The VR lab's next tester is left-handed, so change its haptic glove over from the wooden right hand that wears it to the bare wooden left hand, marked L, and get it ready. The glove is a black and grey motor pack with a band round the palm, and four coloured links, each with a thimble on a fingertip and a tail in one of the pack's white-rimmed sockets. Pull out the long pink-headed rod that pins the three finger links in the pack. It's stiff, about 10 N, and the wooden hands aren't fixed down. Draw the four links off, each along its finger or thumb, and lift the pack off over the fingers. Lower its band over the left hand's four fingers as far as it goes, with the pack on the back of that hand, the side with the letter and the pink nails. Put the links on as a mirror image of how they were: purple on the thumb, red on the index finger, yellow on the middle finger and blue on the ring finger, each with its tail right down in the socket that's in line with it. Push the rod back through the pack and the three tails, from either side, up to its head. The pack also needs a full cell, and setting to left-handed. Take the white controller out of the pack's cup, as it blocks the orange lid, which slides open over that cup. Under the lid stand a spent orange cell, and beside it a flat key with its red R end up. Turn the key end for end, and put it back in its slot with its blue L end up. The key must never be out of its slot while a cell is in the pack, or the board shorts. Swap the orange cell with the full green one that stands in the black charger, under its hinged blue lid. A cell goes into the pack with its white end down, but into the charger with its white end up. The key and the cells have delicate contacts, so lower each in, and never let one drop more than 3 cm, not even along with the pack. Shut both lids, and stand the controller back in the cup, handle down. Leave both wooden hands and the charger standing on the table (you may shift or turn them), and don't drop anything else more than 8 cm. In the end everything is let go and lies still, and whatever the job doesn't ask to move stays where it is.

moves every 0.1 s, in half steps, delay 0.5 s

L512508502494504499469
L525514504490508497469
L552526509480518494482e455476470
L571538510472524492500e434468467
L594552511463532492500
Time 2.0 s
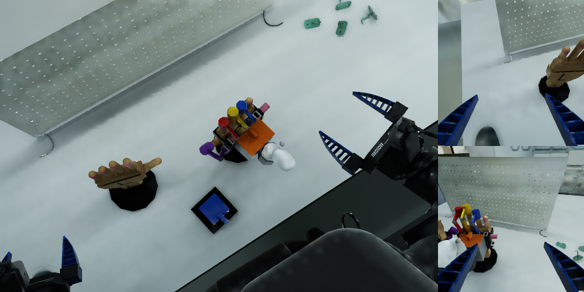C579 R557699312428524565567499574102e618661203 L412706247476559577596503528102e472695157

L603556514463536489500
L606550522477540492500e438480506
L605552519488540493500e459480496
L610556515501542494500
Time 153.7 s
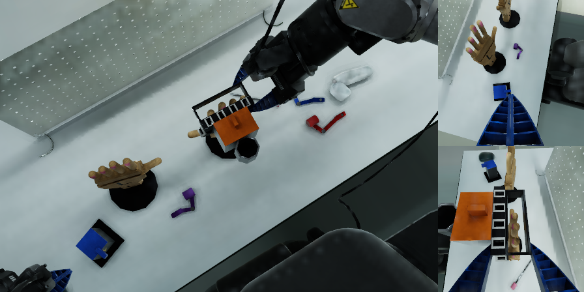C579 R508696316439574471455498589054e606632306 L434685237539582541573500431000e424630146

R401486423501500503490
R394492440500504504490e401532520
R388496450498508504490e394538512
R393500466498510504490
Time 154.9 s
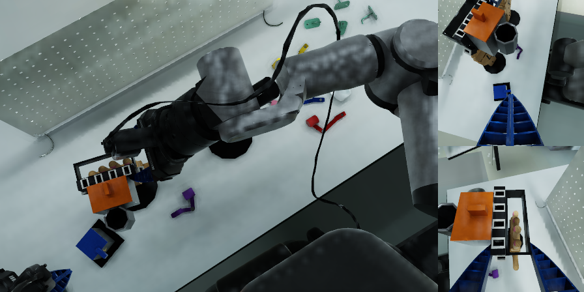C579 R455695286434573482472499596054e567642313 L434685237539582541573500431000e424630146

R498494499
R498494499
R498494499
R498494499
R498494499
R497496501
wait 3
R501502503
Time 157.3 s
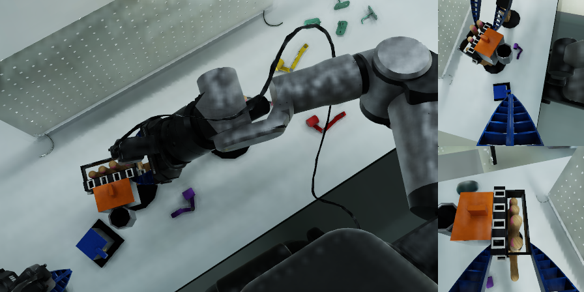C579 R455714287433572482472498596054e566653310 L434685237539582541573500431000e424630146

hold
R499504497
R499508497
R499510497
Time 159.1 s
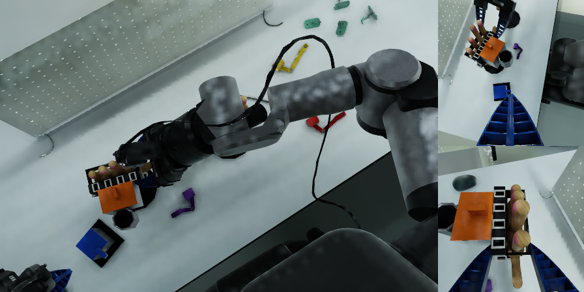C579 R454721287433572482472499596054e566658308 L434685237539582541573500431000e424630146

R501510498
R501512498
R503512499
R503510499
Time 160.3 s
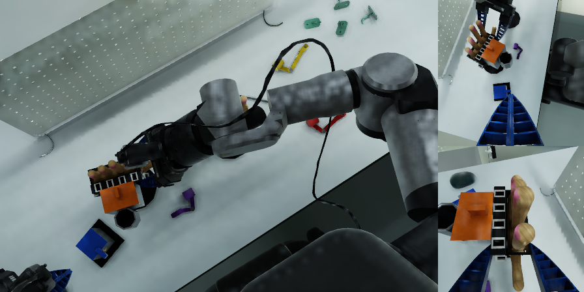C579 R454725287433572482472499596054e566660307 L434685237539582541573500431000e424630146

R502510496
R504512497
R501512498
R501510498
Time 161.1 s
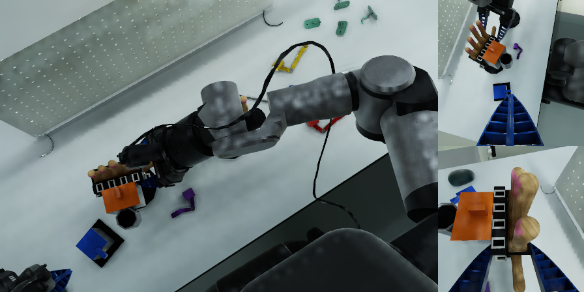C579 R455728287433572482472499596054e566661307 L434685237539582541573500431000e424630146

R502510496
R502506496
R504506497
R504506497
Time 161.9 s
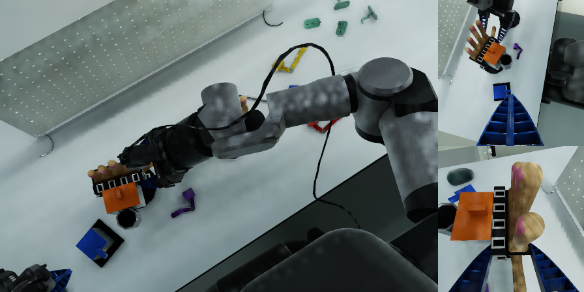C579 R454729287433572482472498596054e565662306 L434685237539582541573500431000e424630146

R504506497
R505504496498496499490
R504502493498492499490
R507502490501488498490
R508500489503484499490
R507500490501486498490
R505500494500488500490
R504500497500494500490
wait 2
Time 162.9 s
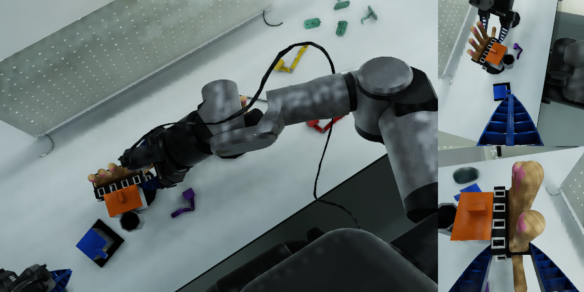C579 R455729285435572476464498593054e565661307 L434685237539582541573500431000e424630146

hold
R503500499501500498514
R501500498500500500513
R500500500500498500511
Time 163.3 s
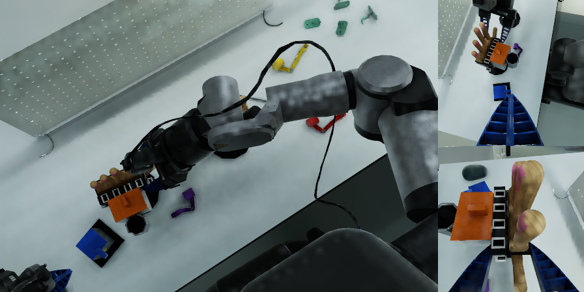C579 R456729284436572473460498592054e565660307 L434685237539582541573500431000e424630146

hold
hold
hold
hold
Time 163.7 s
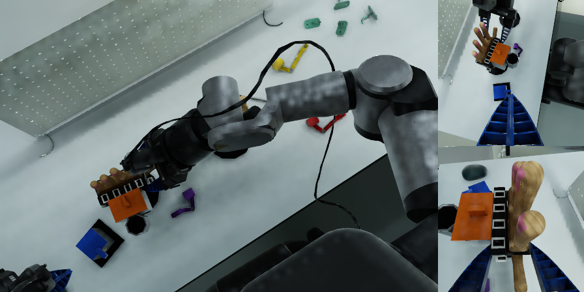C579 R456729284436572473460498592064e565660307 L434685237539582541573500431000e424630146

R502498501
R505494503
R517482507
R525474513
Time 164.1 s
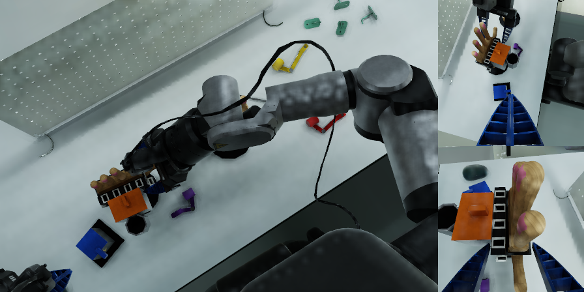C579 R456729284436572473459499591065e565660307 L434685237539582541573500431000e424630146

R535460523501502498500
R545450530502504496500
R554440549502510492500
R560438559500512487500
R561432573499516484500
R562430580500518482500e536448510
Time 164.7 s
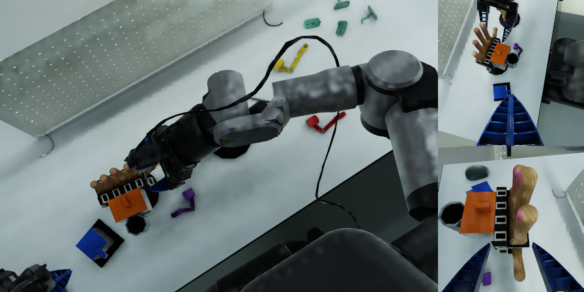C579 R461724286437573473459499591065e569656309 L434685237539582541573500431000e424630146

R567432583500520478500e530450507
R566436580499522477500
R579452573501526469500
R591468564502530462500
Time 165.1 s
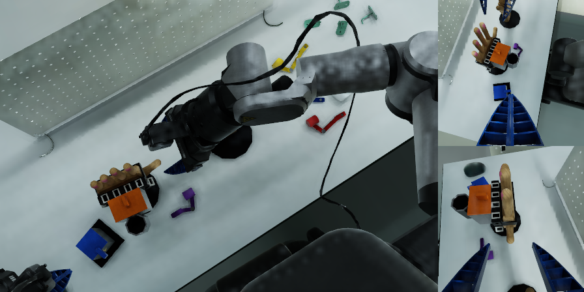C579 R472712296442578477467504594065e578647312 L434685237539582541573500431000e424630146

R604490548501536451500
R615506540500540444500
R613518535500534444500
R607526534498530447500
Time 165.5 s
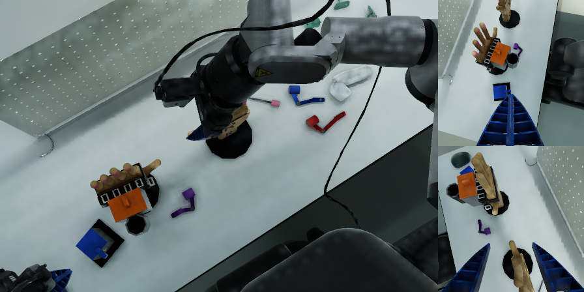C579 R488700312455588484484510598065e582636313 L434685237539582541573500431000e424630146

R593548533501518455500e470470500
R586564539503506461500
R576584536502494470500
R569596536502486474500
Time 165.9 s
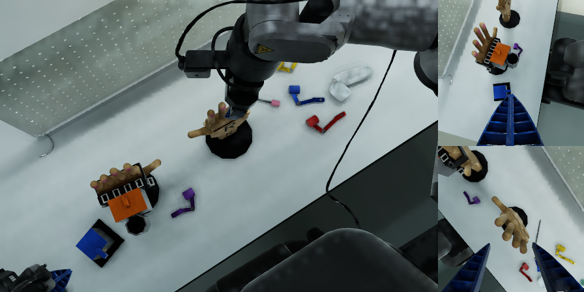C579 R511700320489599491514510598065e580628314 L434685237539582541573500431000e424630146

R566604533500482475500e469536499
R565606532499482477500e462536498
R567602535503484477500
R569604536503484477500
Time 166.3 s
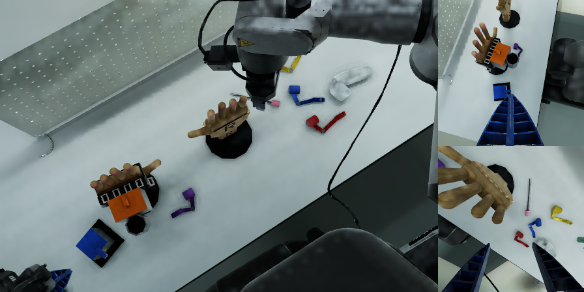C579 R528713327515599493522504598065e574627314 L434685237539582541573500431000e424630146

R562596528500484478500
R555586524500486479500
R538562518500490487500
R528542510500496491500
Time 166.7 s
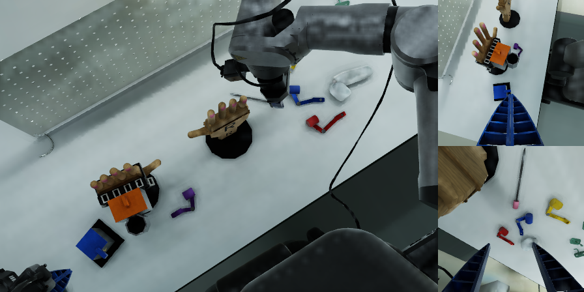C579 R540733335531595497508500600065e567636314 L434685237539582541573500431000e424630146

R515520506
R508508502
R504502502
hold
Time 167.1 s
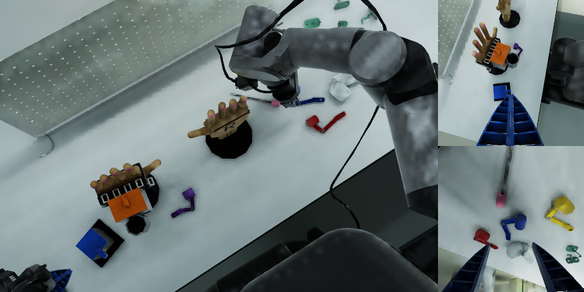C579 R550750340544590501498500600065e561646311 L434685237539582541573500431000e424630146

hold
hold
hold
hold
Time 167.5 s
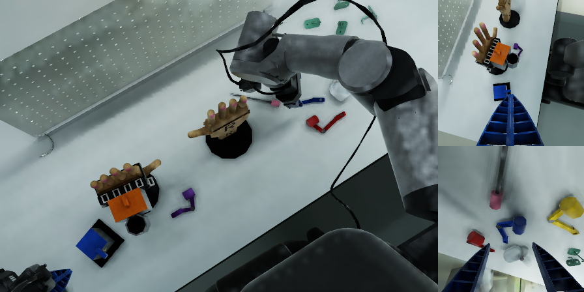C579 R552752341545589502497500600065e559650310 L434685237539582541573500431000e424630146

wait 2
R501508498
R501516498
R503530499500504500500
R503538499
R502538496
R500534496500504500500
R502522496
R499514497
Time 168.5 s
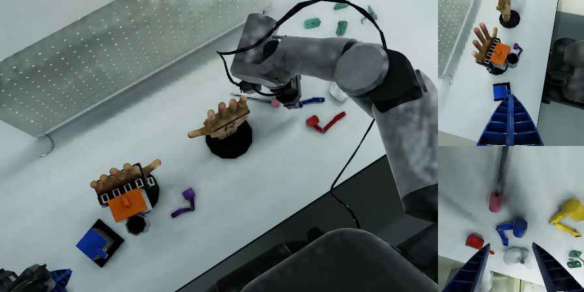C579 R552755341545589502498499600065e558652309 L434685237539582541573500431000e424630146

R498506499
R497502496
hold
hold
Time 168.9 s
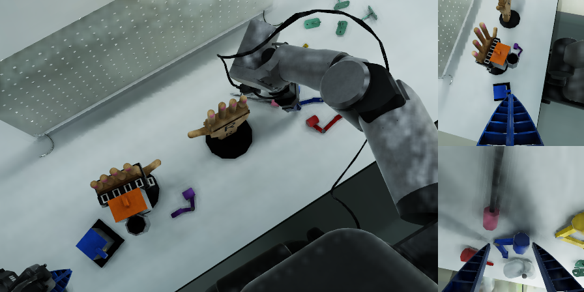C579 R553762341546589501499499600065e555658306 L434685237539582541573500431000e424630146

hold
hold
R499500502500500500495
R499500502500500500495
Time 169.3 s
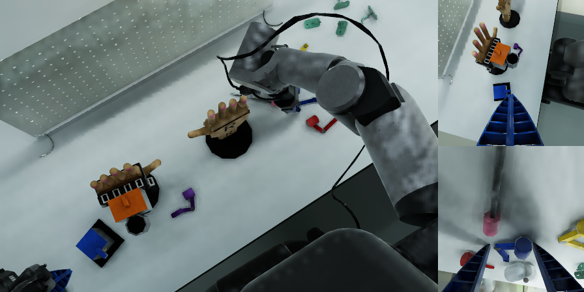C579 R552763341546589501499499600065e554659305 L434685237539582541573500431000e424630146

R498500499500500500492
R499500497500500500492
R498500499500500500492
R499500502500500500492
R500500500500500500492
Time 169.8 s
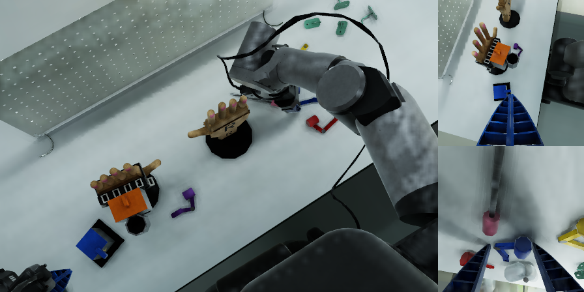C579 R553763341546589501500499600062e554659305 L434685237539582541573500431000e424630146

R499500497500500500495
R498500499500500500495
R499500502500500500506
hold
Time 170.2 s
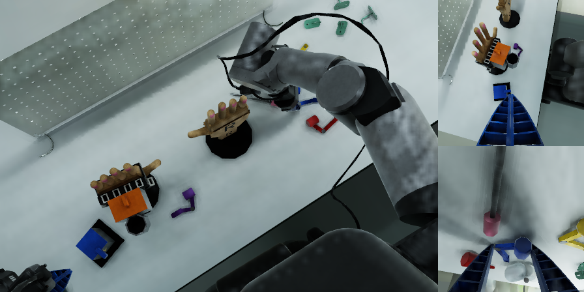C579 R553763341546589501500499600054e554659305 L434685237539582541573500431000e424630146

hold
hold
R499490497
R501480498
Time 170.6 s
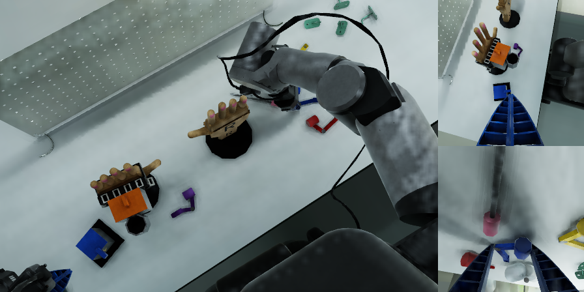C579 R553763341546589501500499600053e554659305 L434685237539582541573500431000e424630146

R497458501499502502500
R492442498497504505500
R477422488494510515500
R466410478493516521500
R453400469491522529500
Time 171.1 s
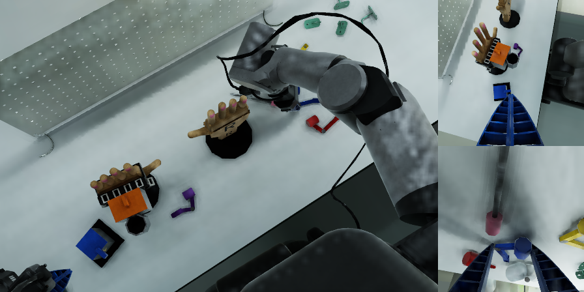C579 R552761340545589500500500600053e556656307 L434685237539582541573500431000e424630146

R445398459489526535500e570412517
R443396459488528536500e571416508
R445396462490528536500
R443398459489526537500
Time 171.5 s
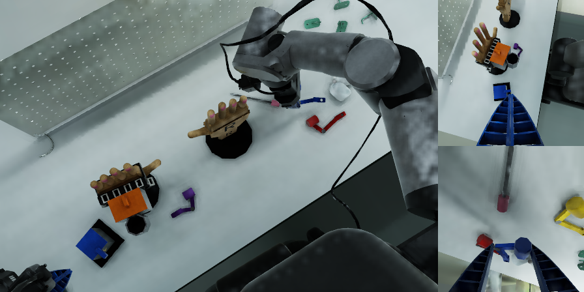C579 R549747337537593493508504600053e565645312 L434685237539582541573500431000e424630146

R442400456489522537500
R438410449493510535500
R434418445497498532500
R424428433500484530500
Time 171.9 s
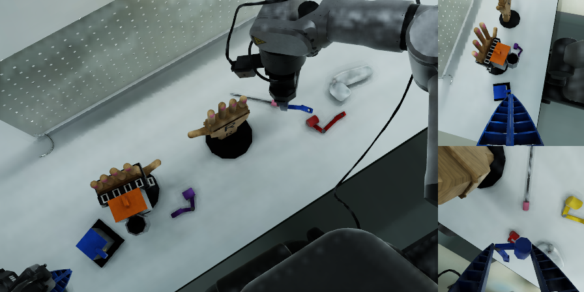C579 R537727327509597479526518595053e578630314 L434685237539582541573500431000e424630146

R421436431506474528500
R417440427507466529500
R418442428508464527500
R416444424508464527500
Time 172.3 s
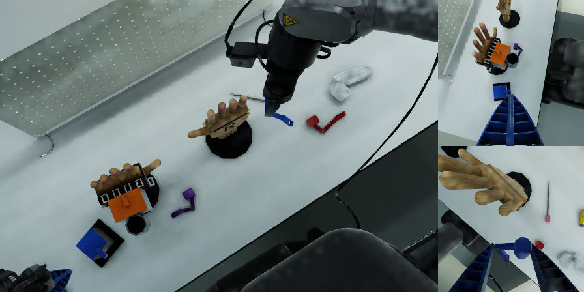C579 R523708316483595473528531591053e589622312 L434685237539582541573500431000e424630146

R416444424510464528500
R416444424510466528500
R416444424507466529500
R410462435507468531500e451526511
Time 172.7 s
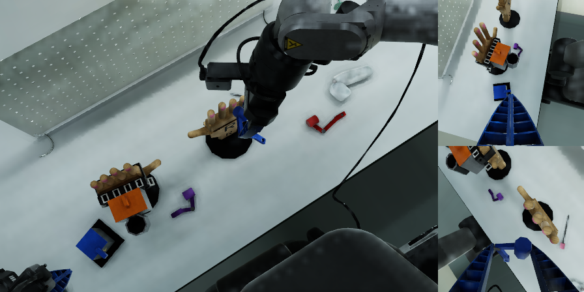C579 R507696302470591472502530595053e589618311 L434685237539582541573500431000e424630146

R406480446503472533500e451544511
R399508460497478537500
R394528478494484537500
R393546484491486538500
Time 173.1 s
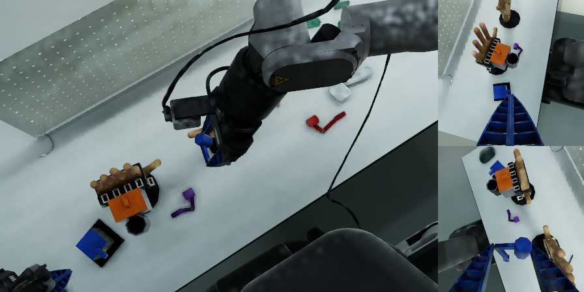C579 R490685286459586468473522594053e582619313 L434685237539582541573500431000e424630146

R389550487490488540500
R404554490489492533500
R416552492490492528500
R441546496492494519500
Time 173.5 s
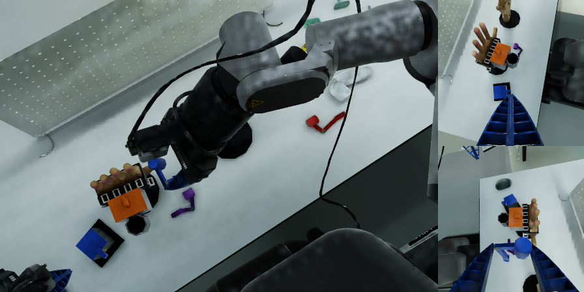C579 R469685278444573461453511587053e572629314 L434685237539582541573500431000e424630146

R464542499494500511500
R485528499e491540484
R496520498e497526489
R498508499
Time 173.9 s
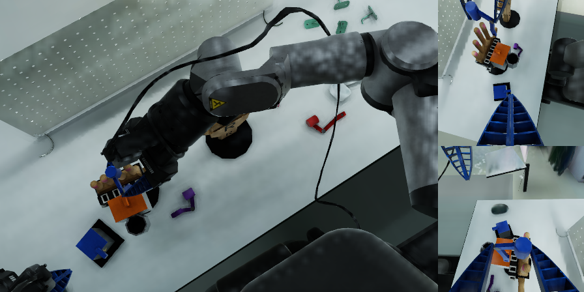C579 R448694276431554451442500582053e563646312 L434685237539582541573500431000e424630146

hold
hold
hold
R500502500499498502500
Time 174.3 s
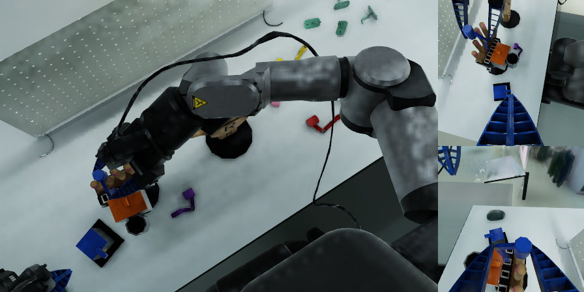C579 R444700276429550450442500582053e559655308 L434685237539582541573500431000e424630146

R498506499496498503500
R497508501
R497506501
R497504501496498503500
R498504499
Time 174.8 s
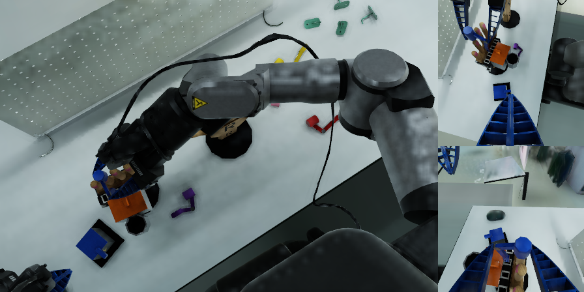C579 R444701276429549450442499581053e559657307 L434685237539582541573500431000e424630146

R499508502496500503500
R498506499
R500506500
R500504500
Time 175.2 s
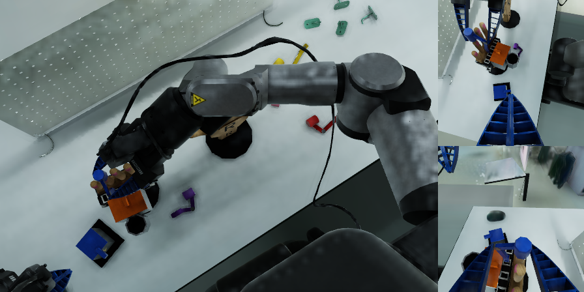C579 R443702276429547448441500581053e559659306 L434685237539582541573500431000e424630146

R500506500
R501508498
R501506498
R500506500
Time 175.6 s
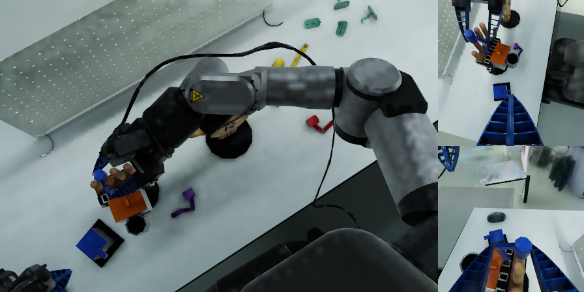C579 R443703276428545447441500581053e558661305 L434685237539582541573500431000e424630146

R498506499
R501506498
R501506498
R501506498
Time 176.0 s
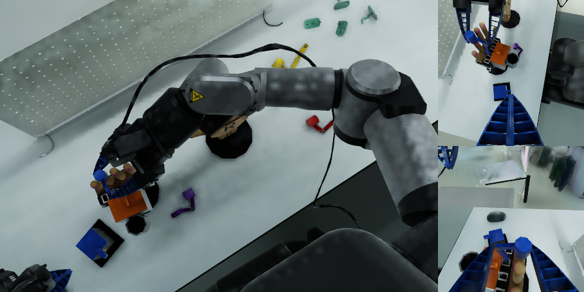C579 R443705276428545447441500581053e558661305 L434685237539582541573500431000e424630146

R501508498
R501508498
R500510500
R502512501
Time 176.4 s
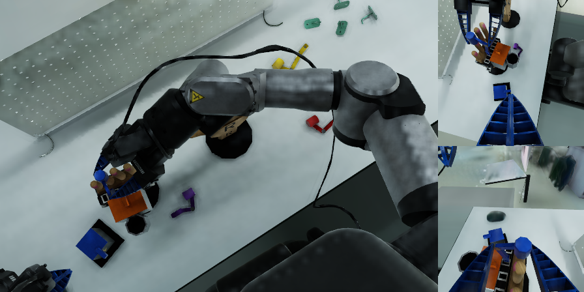C579 R443706276428545447441500581053e558662305 L434685237539582541573500431000e424630146

R503514499
R503512499
R500512500
R500510500
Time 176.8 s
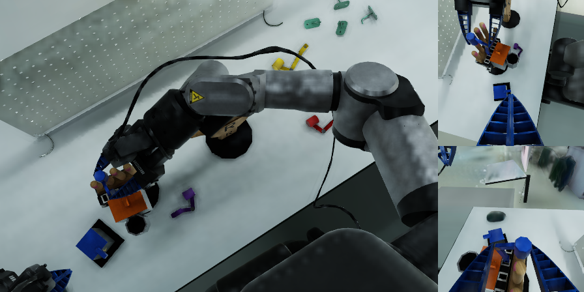C579 R442706276428545447441500581053e558662304 L434685237539582541573500431000e424630146

R500506500
R502506501
R500508500
R500510500
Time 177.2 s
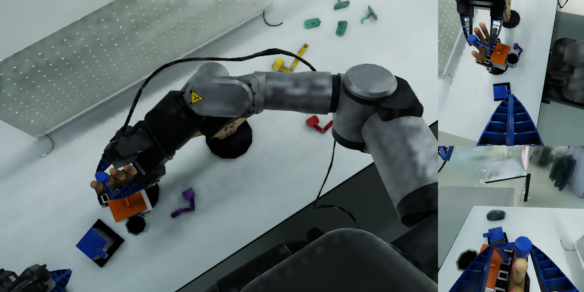C579 R443708276428545447441500581053e558663304 L434685237539582541573500431000e424630146

R500506500
hold
hold
hold
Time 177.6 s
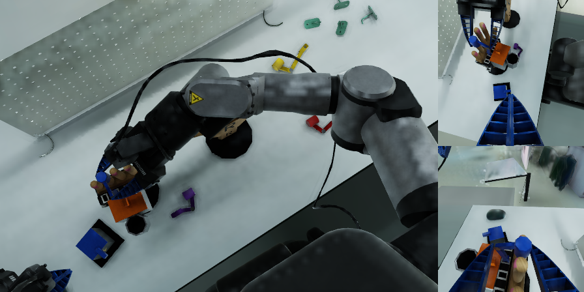C579 R443709276428545447441500581053e557664303 L434685237539582541573500431000e424630146

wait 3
R500500500499500502515
R500500500499500502515
R500500500498500499510
hold
hold
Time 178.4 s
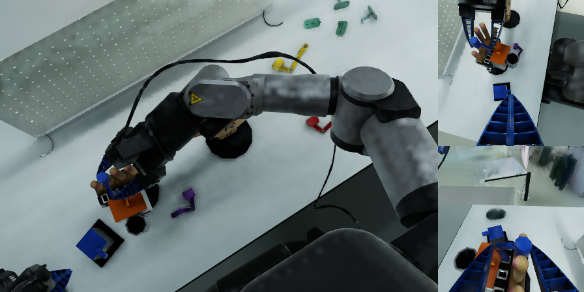C579 R443710276428545447441501581053e557664303 L434685237539582541573500431000e424630146

hold
hold
R502496501
R504494502
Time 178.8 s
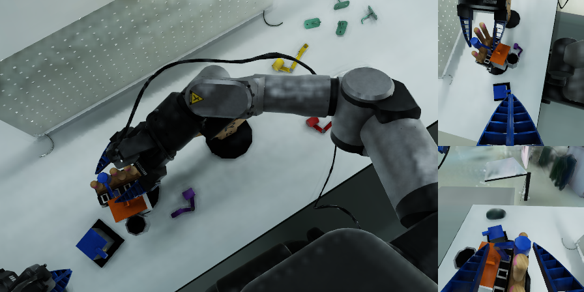C579 R443711276428545447441501581067e558664303 L434685237539582541573500431000e424630146

R511480508
R518468516
R531454527505500498500
R544446532509500496500
R563450544521500491500
R578458550529502484500
R594470558536502478500
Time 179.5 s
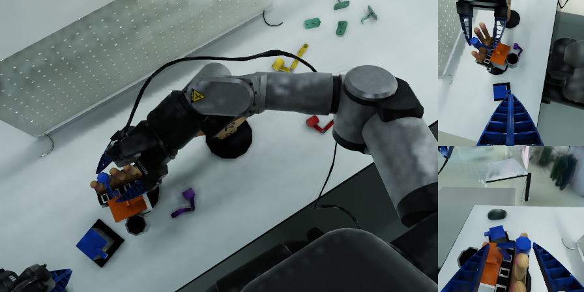C579 R445707277428545446441502580067e560662305 L434685237539582541573500431000e424630146

R603478561541500474500
R608484566542500472500
R606484565542500472500e554436501
R601500567536502474500e548460496
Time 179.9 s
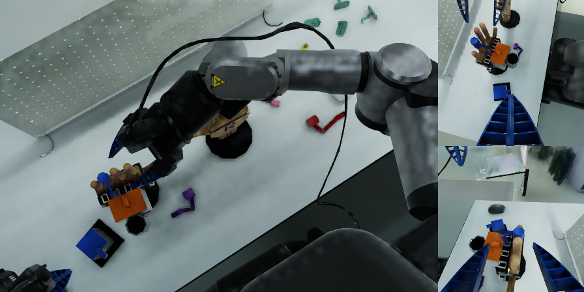C579 R457698286432556453442497581067e570650310 L434685237539582541573500431000e424630146

R593510565527500478500
R592532569521502477500
R591546573518502478500
R592554571514502478500
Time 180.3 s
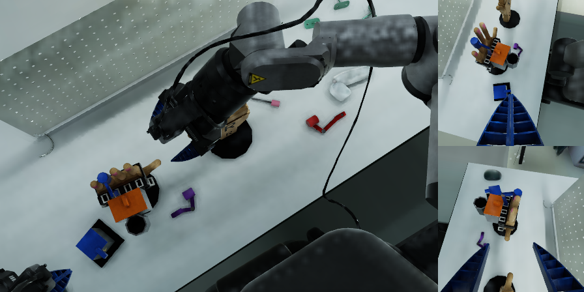C579 R479695299446580474441486579067e581635314 L434685237539582541573500431000e424630146

R592558574511504479500
R591558573513504480500
R591560573514504478500
R592558571512502477500e517518493
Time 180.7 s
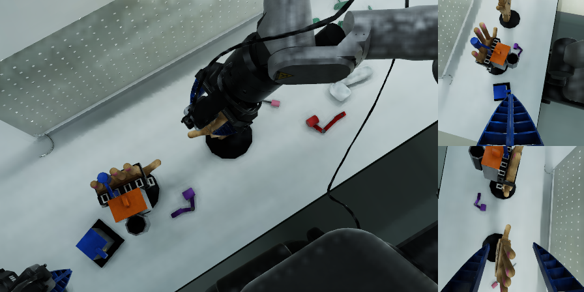C579 R497700312459590488438482577067e589630312 L434685237539582541573500431000e424630146

R592558571511502479500e516520495
R590558570511504479500
R593558572512504477500
R586562568515502476500
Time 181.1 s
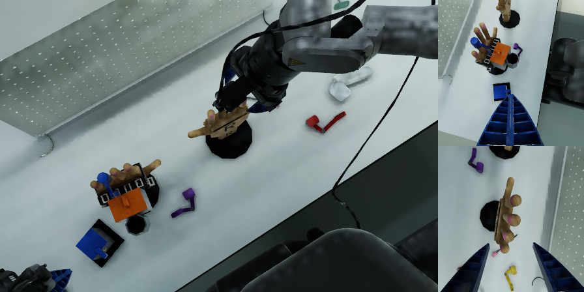C579 R514711327473596498437484576067e594630311 L434685237539582541573500431000e424630146

R576568565515500476500
R552580557517492468500
R536590555522486462500
R507592542521482461500
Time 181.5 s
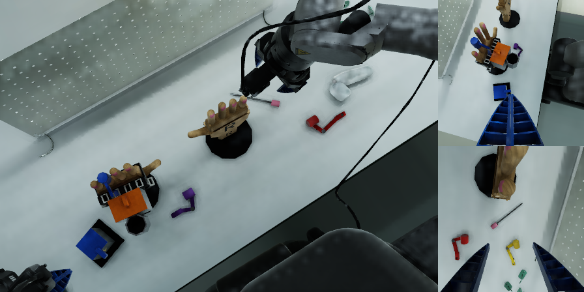C579 R532722342488599507436487575067e595634311 L434685237539582541573500431000e424630146

R500588538521482459500
R491564525518486471500
R495544513510492481500
R502518510506496489500
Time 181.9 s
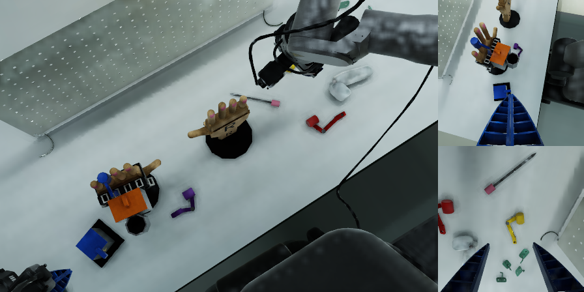C579 R544738356509597522429491570067e588641311 L434685237539582541573500431000e424630146

R499506502
hold
hold
hold
